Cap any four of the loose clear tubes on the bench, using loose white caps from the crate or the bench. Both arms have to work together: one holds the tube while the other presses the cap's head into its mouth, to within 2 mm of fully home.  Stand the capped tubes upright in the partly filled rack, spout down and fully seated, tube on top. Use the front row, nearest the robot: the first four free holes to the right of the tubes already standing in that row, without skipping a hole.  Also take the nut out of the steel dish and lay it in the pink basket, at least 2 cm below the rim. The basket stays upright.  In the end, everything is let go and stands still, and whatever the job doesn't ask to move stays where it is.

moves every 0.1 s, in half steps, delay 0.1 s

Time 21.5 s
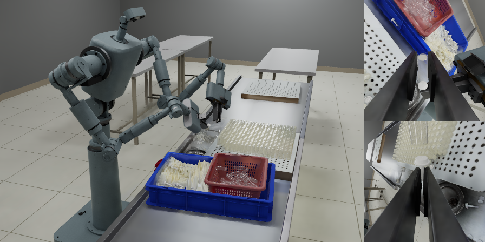C520 R531676706552562558507565424003e420678649 L544664697489572432426448457014e489664768

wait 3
R502496499
R503494497
R507490495
R511490494e519496470
R513488493e520496465
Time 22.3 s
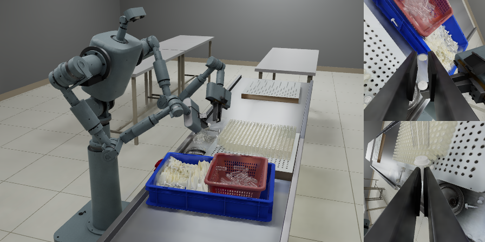C520 R532674706552562559507566425003e422678648 L544664696489572432426448457014e489664768

R511492490
R510490492
R510492492
R507492495
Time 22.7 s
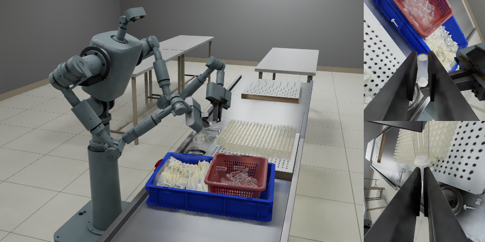C520 R533673705551563559508565424003e425677644 L544663697490572431426449457014e489664768

R505494496e507498485
R504498499e505500485
hold
hold
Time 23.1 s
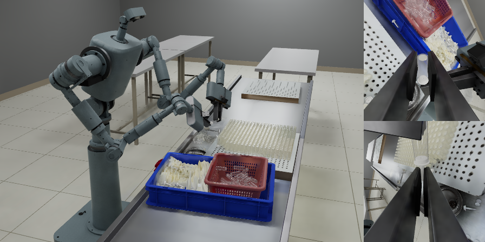C520 R534672704552562559507565424003e426676642 L545663697490572431426449457014e489664768

hold
R500500500500500500514
R500500500500500500506
R490496495500500500505 Le522510539
R480492492500500500506 Le529512551
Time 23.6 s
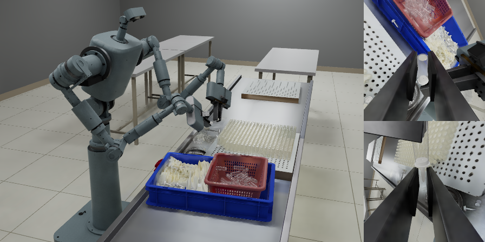C520 R534671704552562559508565424013e426677642 L544663696489571431426448458014e489664769

R465486474498502501505 L503508509509494497490
R449484459497502503500 L501508508513488495490
R446500432489502512500 L499514515523474492490e522512545
R448516412484504521500 L500520523534462488490e529512551
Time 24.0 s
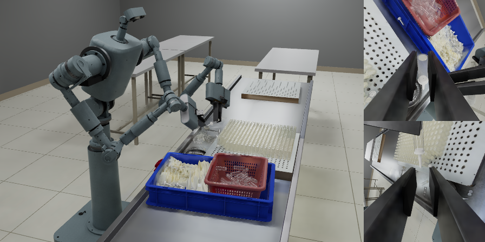C520 R523671696549567556504562422018e424678637 L545665699499579439431456443014e491666774

R452524400480506522500 L500526530536458481490
R452530394479506524500 L498526524533454480490
R453532391477508525500 L495528523530454477490e520506531
R453532391477508525500e511492471 L495528523526454472490e528502537
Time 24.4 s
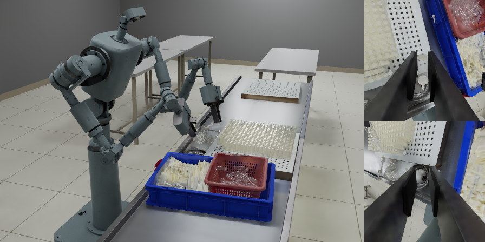C520 R512677674537583542490548413018e426676628 L546669705529589466453483414014e493667777

R452532394477506525500e506494475 L500532530525454468490
R451532397478506523500 L496532525522456467490
R452534394476508523500 L496534525516458462490
R451534392475508524500 L496536525513460459490
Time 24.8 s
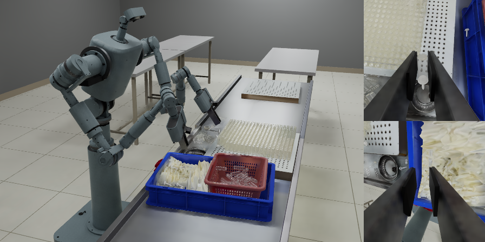C520 R502684651522594525478530407018e427675619 L548673712559580497487505401014e492669779

R449534393476508523500e490496461 L494538525512462456490
R447536393478508521500e481500464 L496538525511464454490
R447536398483506517500 L499540526508468451490e450528509
R444538397486504514500 L501538527505470447490e442532510
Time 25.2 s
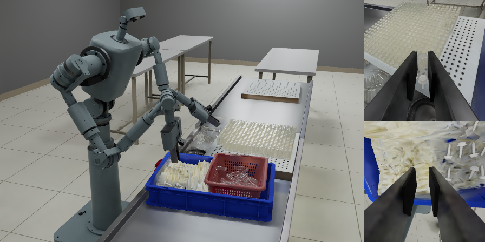C520 R491691629509599508470511405018e423674609 L549677719581554524522511403014e486672778

R445542405488504513500 L494546525502476451490
R448542412489504510500e445510464 L499544522502482451490
R463544439492504507500e452512483 L501552515503490465490e459520510
R477546464495502504500 L501558508503496478490e451522511
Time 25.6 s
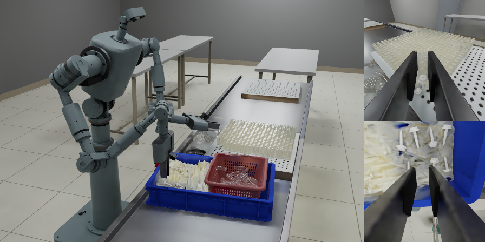C520 R481700610502600500466501406018e414676601 L548682724589523540541501409014e478676778

R488534483 L498554505499500492490
R494524496 L500546500
R498512501 L502532499e479510514
L502522499e483510512
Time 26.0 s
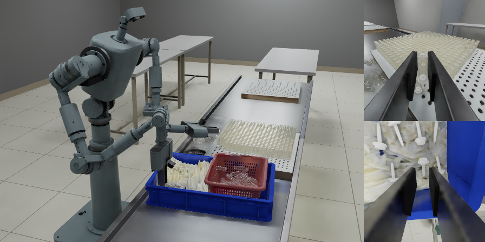C520 R480705609501600500467500406018e409677600 L548687725589519542543499410014e471678778

L499522498
L503520497
L501520497
L502518499
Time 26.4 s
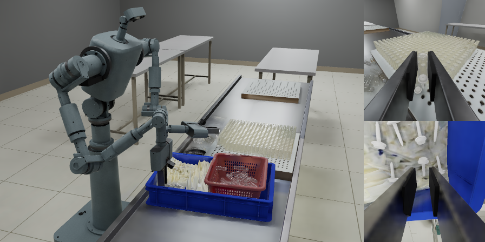C520 R480705609501600500467500406018e409677601 L548688725589520541542499409014e470678778

L502512499
L502508499
hold
hold
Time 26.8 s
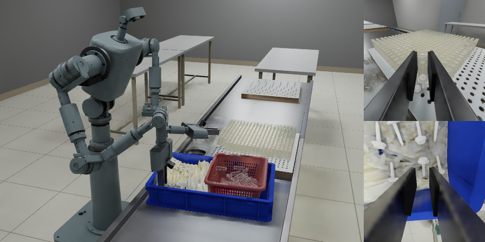C520 R480705609501600500467500406018e409677601 L548690725589520540541499409014e470678779

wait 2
L498502501
L498506501503500501490
L497514499
L497520499e465508497
L498524501e460508499
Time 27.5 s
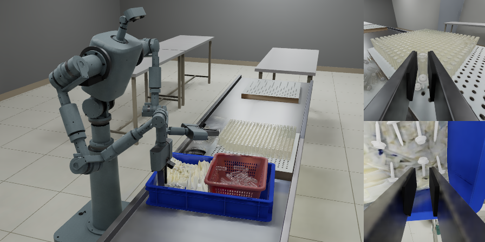C520 R480705609501600500467500406018e409677601 L548692724590520540541500409014e469679779

L495530504
L498520501
L500512500
L500506500
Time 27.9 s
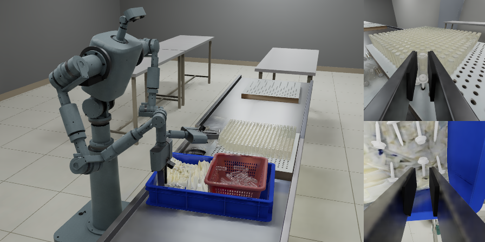C520 R480705609501600500467500406018e409677601 L548696725589520540541500409014e464680779

Le488502502
Le488502502
hold
hold
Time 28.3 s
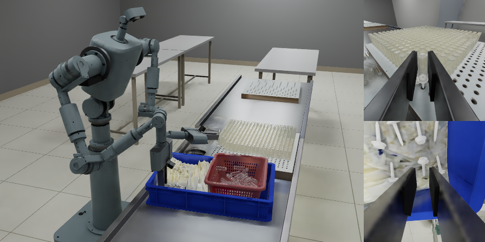C520 R480705609501600500467500406018e409677601 L548697725589520540541500409014e463680779

hold
L500504500
L500508500
L498516501
L499524503
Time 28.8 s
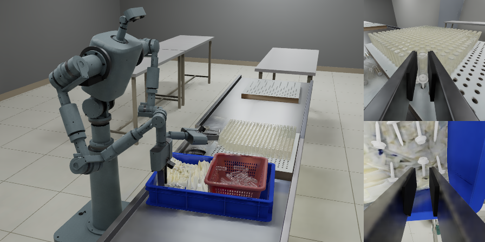C520 R480705609501600500467500406018e409677601 L548698725589520540541500409014e463680778

L501524502
L500522500
L500516500
L500508500e487502500
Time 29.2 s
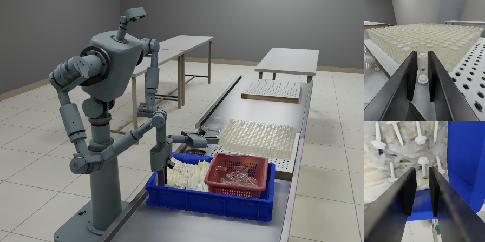C520 R480705609501600500467500406018e409677601 L548703725589520540541500409014e462680778

Le487502500
hold
L498500501500502500514
L497498499500502500505
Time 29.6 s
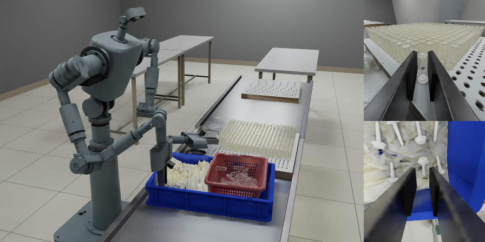C520 R480705609501600500467500406018e409677601 L548703725589520540541500409020e461680778

L488490496503500503504
L480482490506502504500
L471470485521508518500
L465462485537514533500
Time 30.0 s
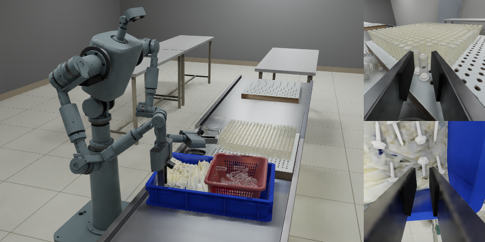C520 R480705609501600500467500406018e409677601 L544700723589523540538512408024e460680778

L466464489550522544500
L471470495559528551500
L477486508559534553500
L481500517559536551500e492510524
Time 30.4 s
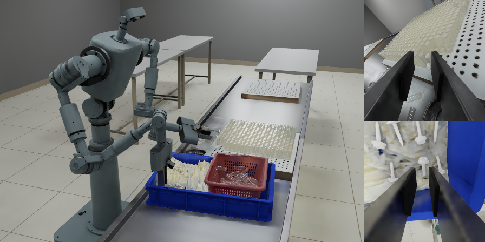C520 R480705609501600500467500406018e409677601 L537693722585540535505559419024e459681779

L483508525558540550500e491512529
L481510526556544550500
L482510528553550549500
L483510525553552547500
